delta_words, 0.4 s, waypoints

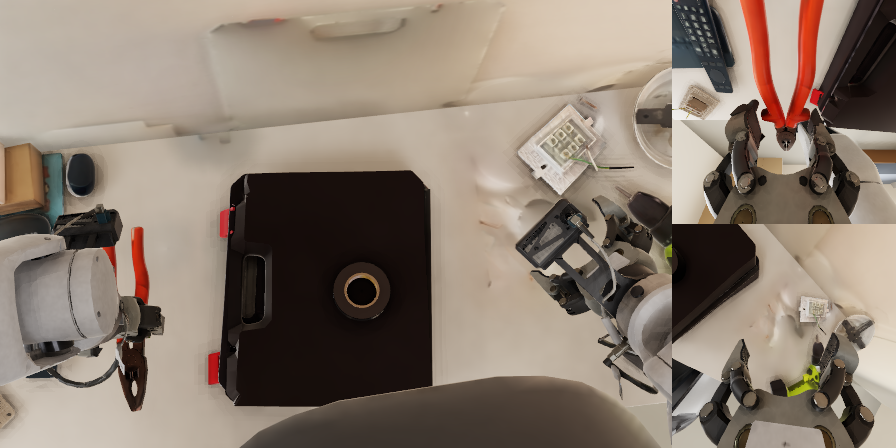R 264 830 189, -26 75 61, 67 -31 67, 103. L -243 883 96, 0 100 0, 99 -1 12, 63. Camera 1020, 0 97 24, 100 0 0

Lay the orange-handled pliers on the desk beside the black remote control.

R left 45 down 1 near 8 tipnear 2 ccw 13 tipright 12 close 1 L left 36 down 30 near 17 cw 1 tipleft 1 close 41
